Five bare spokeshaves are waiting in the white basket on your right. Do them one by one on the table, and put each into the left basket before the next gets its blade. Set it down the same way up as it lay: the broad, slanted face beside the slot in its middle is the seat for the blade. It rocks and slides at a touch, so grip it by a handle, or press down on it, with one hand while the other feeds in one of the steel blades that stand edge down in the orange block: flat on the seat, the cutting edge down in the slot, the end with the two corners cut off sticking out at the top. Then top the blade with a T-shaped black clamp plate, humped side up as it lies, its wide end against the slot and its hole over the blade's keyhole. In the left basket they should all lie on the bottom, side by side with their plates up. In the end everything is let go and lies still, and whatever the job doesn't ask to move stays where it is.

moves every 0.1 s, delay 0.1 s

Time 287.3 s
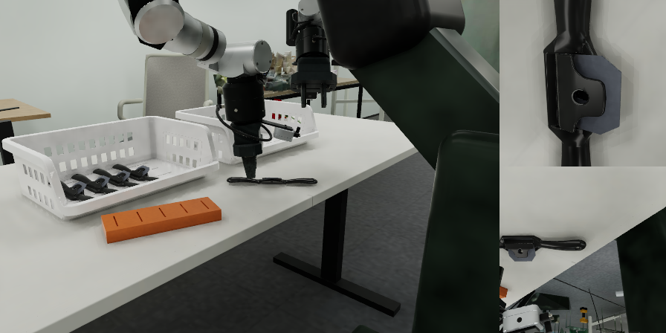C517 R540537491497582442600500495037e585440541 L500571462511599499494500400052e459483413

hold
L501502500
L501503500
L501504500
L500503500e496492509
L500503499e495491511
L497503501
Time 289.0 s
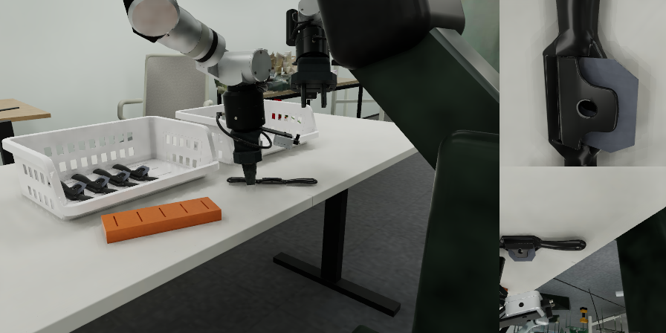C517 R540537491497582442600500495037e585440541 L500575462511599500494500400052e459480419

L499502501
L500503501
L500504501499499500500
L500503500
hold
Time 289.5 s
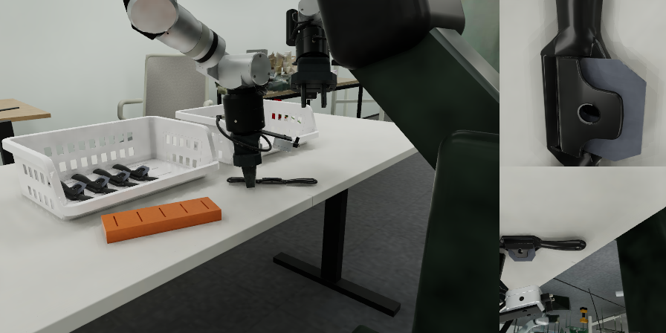C517 R540537491497582442600500495037e585440541 L500577463511599499494500400052e459479421

L501501499e498495505
L501502499e498494506
hold
hold
L500501501
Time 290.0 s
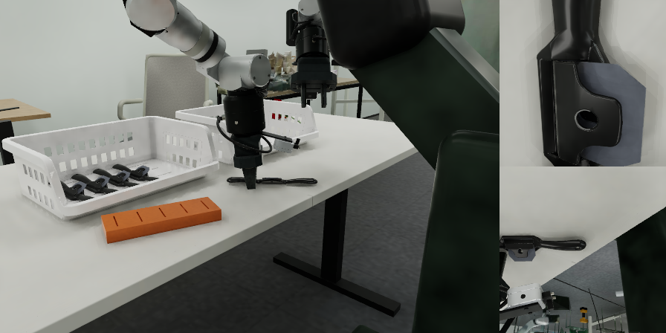C517 R540537491497582442600500495037e585440541 L500577462511599499494500400052e459478423

L500501501
L500502500
L500500500
hold
L500499500
L500498499
hold
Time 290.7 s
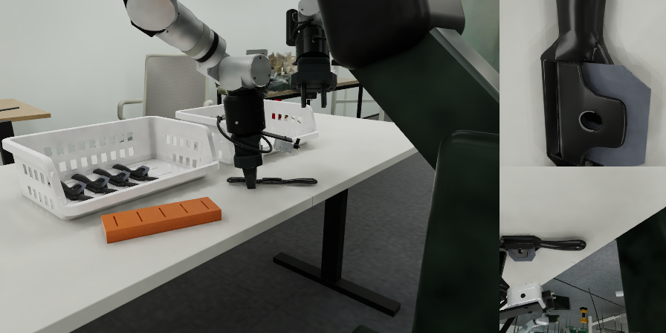C517 R540537491497582442600500495037e585440541 L500577463511599499494500400051e459478423

hold
L497500500500500500460
L497499500501500500460
L498499500501500500462
L499500500500500500480
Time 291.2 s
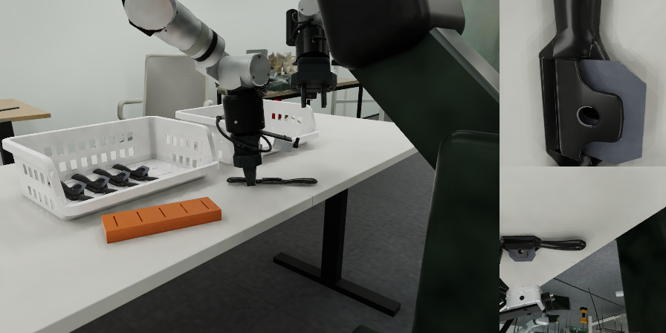C517 R540537491497582442600500495037e585440541 L500577463511599499494500400021e458478423

L500500500500500500480
L500500500500500500480
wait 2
L501496500
L501492500
L500483501
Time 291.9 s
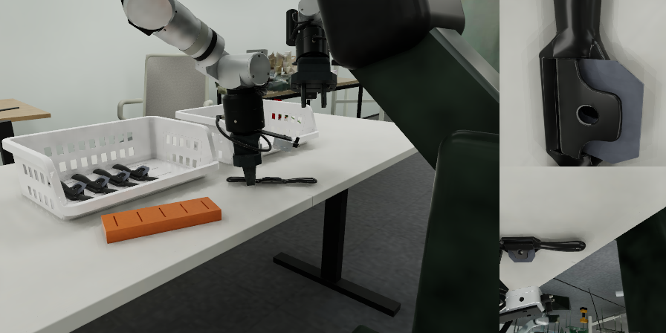C517 R540537491497582442600500495037e585440541 L500576462511599499494500400021e457477422

L499475502
L492467494500492500490
L484462485500484500490
L477461479501481500490
L476461477501481500490
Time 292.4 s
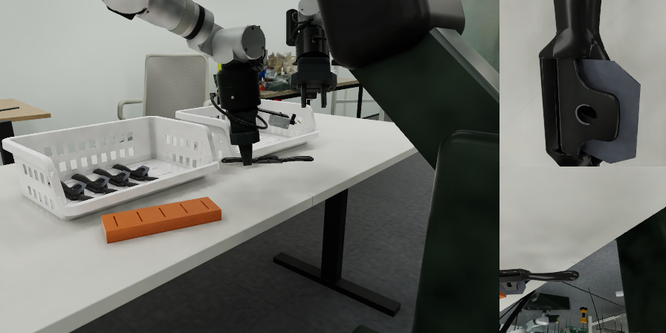C517 R540537491497582442600500495037e585440541 L496562458511599500509499400021e449470416

L474461473500481500490
L473461471500481500490
L472462469501481500490
L471462469501481500490
L482477481500489501490
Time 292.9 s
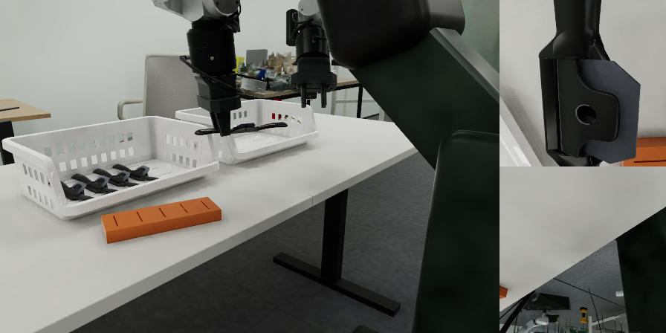C517 R540537491497582442600500495037e585440541 L482540441510599505546500411021e437457398

L493492495500497501490
hold
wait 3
L493499505500494500490e500499498
L473498515500479501490e499498495
L449494524500461503490e499497491
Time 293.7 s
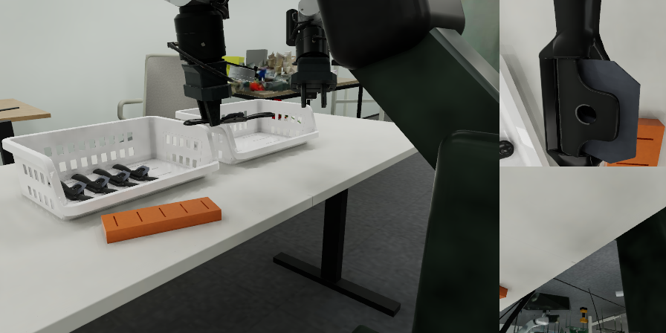C517 R540537491497582442600500495037e585440541 L478538442509599505555499416021e435453392

L433489528500449502490e499496489
L431484525501447500490e499496489
L440483518501454499490e499496490
L461487509501470499490e500497493
L483495503501487500490e500499496
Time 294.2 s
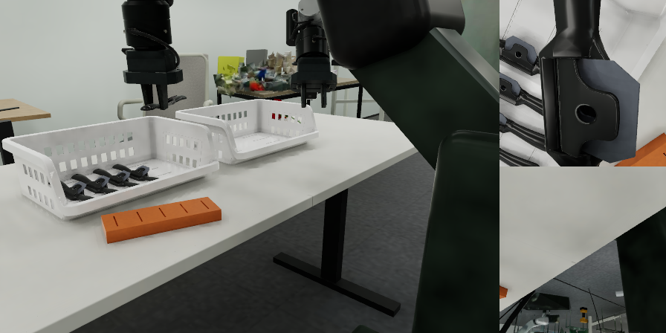C517 R540537491497582442600500495037e585440541 L449532453502599510598500481021e434451387

L496500499500497500490
hold
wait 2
L499502501500498500490e500502501
L498508507500493500490e502508506
L498516514501486500490e504515512
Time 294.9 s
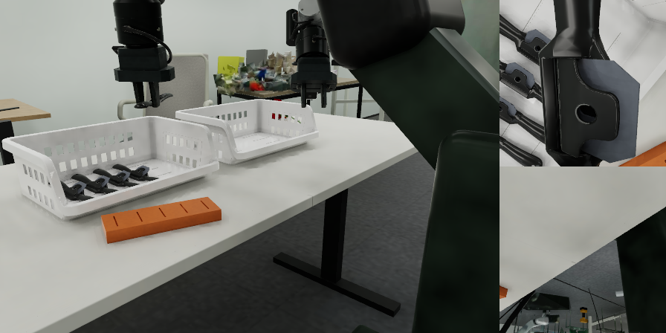C517 R540537491497582442600500495037e586440541 L445532454501599511600500493021e435453388

L498523519501480500490e507522517
L500529522501476499490e510527521
L503534523500473499490e514530523
L506536523500471499490e517531525
L510537520500471499490e519531524
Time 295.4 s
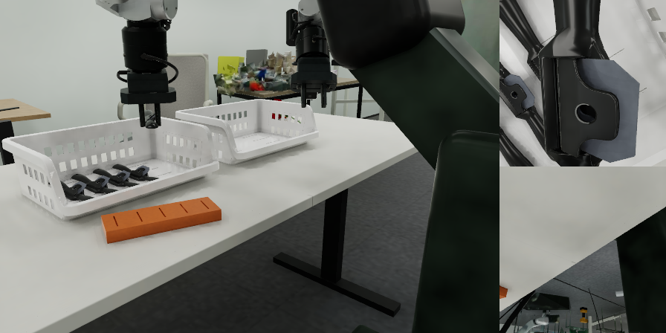C517 R540537491497582442600500495037e586440541 L445547464496599511593500538021e440464397

L512536517500473499490e521528522
L514533514499476499490e521525521
L513528511499480499490e519521518
L512521508499485500490e516515513
L508513504500490500490e510509508
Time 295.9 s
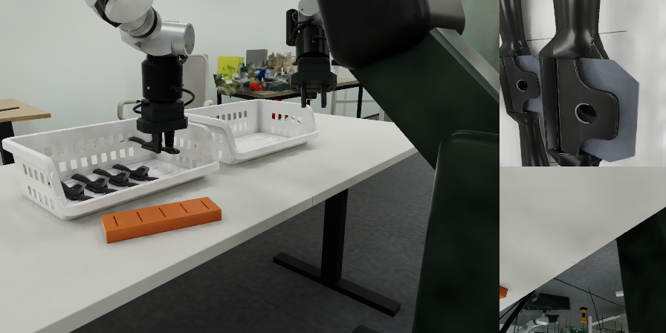C517 R540537491497582442600500495037e586440541 L449561470492599508572500570021e448475406

L505505502500496500490e504504503
hold
hold
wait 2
L500507500e503502502
L499522501500501500490e509507506
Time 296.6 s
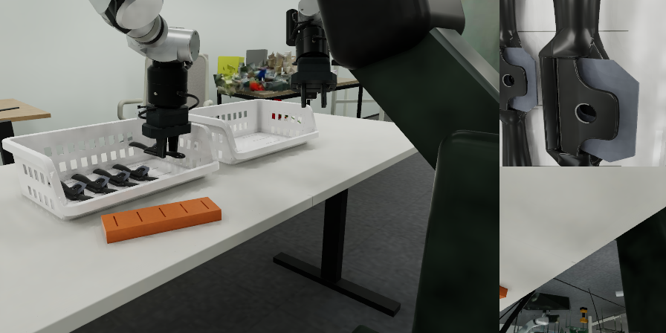C517 R540537491497582442600500495037e586440541 L451563471492599507567500574021e451478408

L499533500e514511510
L500529498499502500490e513510508
L501514499e507505504
L501503501
hold
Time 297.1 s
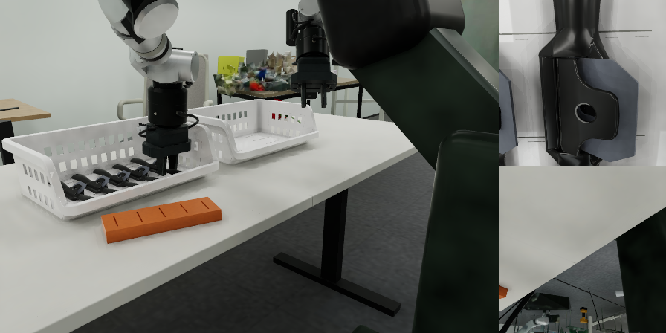C517 R540537491497582442600500495037e586440541 L450574471492599507569501573021e455481411

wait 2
L500501500
L500503500
L500504500
L501505500
L501504499
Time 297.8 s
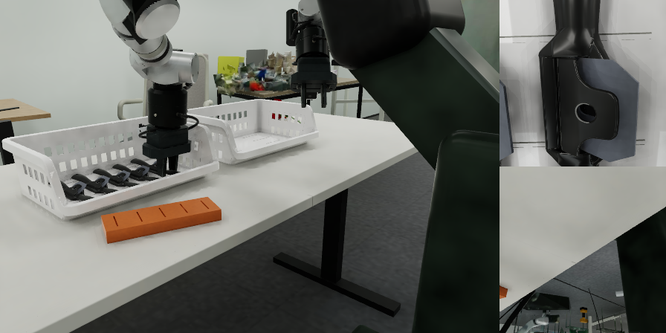C517 R540537491497582442600500495037e586440541 L450575471492599507569500573021e456481412

L501502499
hold
hold
hold
L500500499500500500526
L500500500500500500526
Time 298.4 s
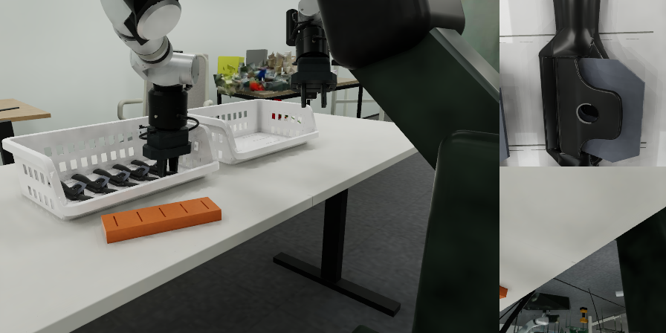C517 R540537491497582442600500495037e586440541 L450575471492599507569500573024e456481412

L500499500500500500521
hold
L500485499
L499471499
L502463497
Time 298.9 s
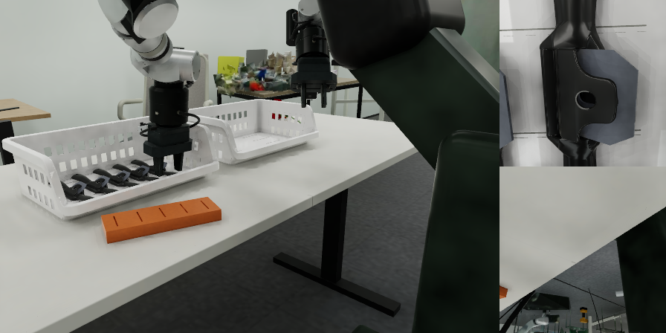C517 R540537491497582442600500495037e586440541 L451572471492599507569501572045e454480410

L507462493
L501458484
L493453477
L486453472
L486456470
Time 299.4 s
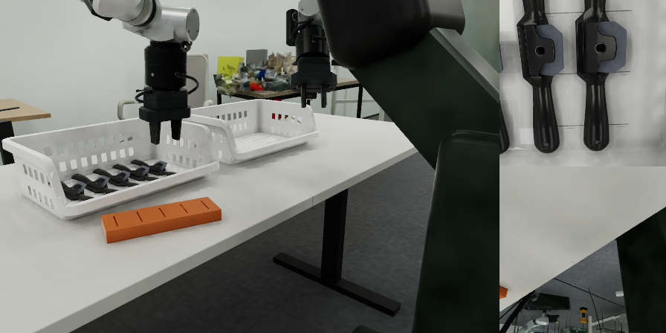C517 R540537491497582442600500495037e586440541 L451548463492599507569500572045e445472399

L491475480
L495492493
hold
hold
hold
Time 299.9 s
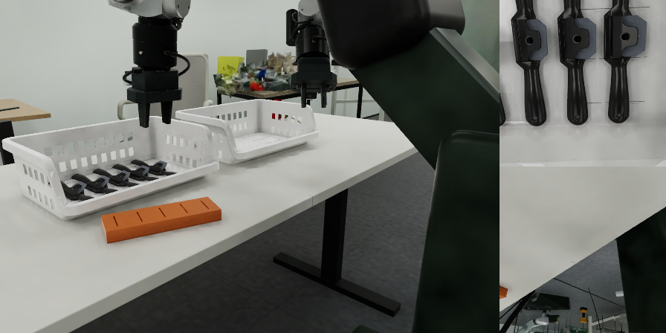C517 R540537491497582442600500495037e586440541 L448542458492599508569500572045e441467393

hold
hold
hold
hold
hold
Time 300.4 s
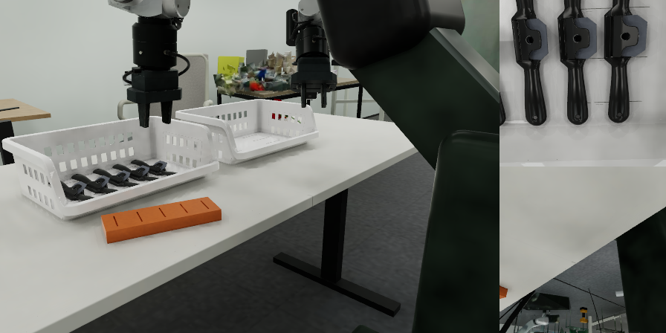C517 R540537491497582442600500495037e586440541 L448542458492599507569500572045e441467393

hold
hold
hold
hold
hold
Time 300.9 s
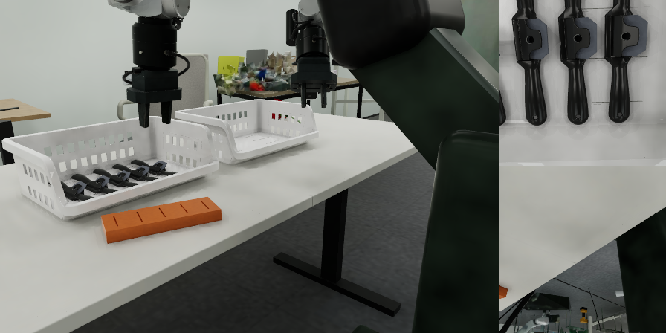C517 R540537491497582442600500495037e586440541 L448542458492599507569500572045e441467393

done
